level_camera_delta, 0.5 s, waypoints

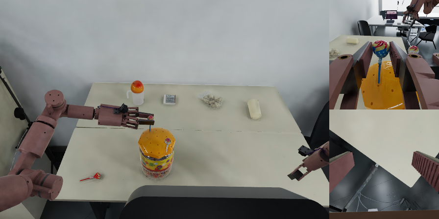R 497 720 461, -1 96 28, 78 -17 60, 81. L -40 635 621, 97 21 9, 9 -1 -100, 26. Camera 935, 2 68 73, 100 -2 0

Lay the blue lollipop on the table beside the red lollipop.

R500500500500500500500 L497479500498501524486
